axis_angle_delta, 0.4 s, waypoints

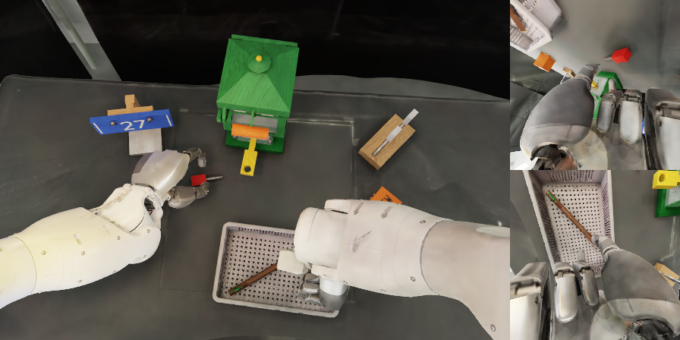R 330 -67 76, 13 59 -80, 73 49 47, 30, tips -49 -74 199, -46 -112 198, -25 -77 96, -5 -80 91, 13 -87 82. L 509 122 57, 19 -44 -88, 97 22 10, 31, tips -46 75 196, -45 115 196, -25 77 98, -4 79 93, 14 85 83. Camera 237 13 950, 30 0 -95, 1 -100 0

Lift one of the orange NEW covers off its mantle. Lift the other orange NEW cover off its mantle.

right position: 0.0 0.0 0.0; rotation: -0.10 0.33 0.94 0.1; gripper: 3.1; thumb: 0.0 0.0 0.0; index: 0.0 0.0 0.0
left position: -4.9 9.0 2.9; rotation: 0.67 0.15 -0.72 27.0; gripper: 3.3; thumb: 0.0 0.0 0.0; index: 0.0 -0.1 0.0; ring: 0.0 0.0 0.0
